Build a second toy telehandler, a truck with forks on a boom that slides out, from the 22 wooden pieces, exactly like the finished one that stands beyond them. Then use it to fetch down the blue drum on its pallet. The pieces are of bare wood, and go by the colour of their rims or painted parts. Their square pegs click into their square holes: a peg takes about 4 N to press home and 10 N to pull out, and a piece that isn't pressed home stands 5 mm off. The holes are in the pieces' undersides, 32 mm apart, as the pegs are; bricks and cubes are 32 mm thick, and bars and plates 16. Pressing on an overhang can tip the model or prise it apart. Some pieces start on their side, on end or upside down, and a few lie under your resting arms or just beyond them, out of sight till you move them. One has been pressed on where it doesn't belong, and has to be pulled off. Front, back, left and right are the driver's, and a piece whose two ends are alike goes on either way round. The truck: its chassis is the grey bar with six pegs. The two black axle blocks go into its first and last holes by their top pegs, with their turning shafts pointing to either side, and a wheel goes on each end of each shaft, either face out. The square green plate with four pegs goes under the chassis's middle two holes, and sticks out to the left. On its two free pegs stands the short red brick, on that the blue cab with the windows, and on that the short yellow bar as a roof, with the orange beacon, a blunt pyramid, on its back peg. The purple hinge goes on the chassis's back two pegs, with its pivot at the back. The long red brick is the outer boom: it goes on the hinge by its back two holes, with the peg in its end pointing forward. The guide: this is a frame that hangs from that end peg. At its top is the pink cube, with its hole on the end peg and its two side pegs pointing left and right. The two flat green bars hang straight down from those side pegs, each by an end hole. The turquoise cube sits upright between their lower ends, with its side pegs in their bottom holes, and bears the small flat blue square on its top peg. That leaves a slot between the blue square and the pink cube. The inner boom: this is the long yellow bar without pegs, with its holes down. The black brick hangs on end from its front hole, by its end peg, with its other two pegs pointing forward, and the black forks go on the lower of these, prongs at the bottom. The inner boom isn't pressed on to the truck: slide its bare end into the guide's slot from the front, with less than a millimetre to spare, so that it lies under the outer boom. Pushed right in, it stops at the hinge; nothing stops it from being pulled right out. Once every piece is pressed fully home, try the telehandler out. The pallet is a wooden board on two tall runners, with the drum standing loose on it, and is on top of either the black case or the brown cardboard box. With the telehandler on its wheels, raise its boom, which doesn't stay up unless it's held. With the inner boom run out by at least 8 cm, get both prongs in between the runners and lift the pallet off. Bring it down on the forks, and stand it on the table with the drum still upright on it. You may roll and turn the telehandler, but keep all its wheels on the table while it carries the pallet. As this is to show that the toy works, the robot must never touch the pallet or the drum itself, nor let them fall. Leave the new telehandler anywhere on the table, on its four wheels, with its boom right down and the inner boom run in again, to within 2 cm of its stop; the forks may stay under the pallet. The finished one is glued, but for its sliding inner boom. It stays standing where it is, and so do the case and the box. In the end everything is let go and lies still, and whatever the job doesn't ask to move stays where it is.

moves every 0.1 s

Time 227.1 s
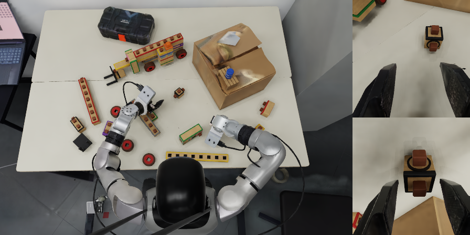C571 R537755330512596525412499548045e564685290 L474744360561550562572500430047e433714285

R490482494499502509500 L469485520
R489483494499501510500 L470486519
R484482494499501515500 L481492511
R481480495499502520500 L491499504
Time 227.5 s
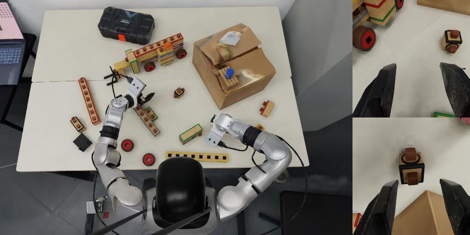C571 R535749328504597524414491550045e566683287 L465740365560549563572500431047e434710288

R478479495499503523500 L498500501
R475480494499503524500 L499498501
R475481494499504524500 L501498501
R477482494499504524500 L501498501
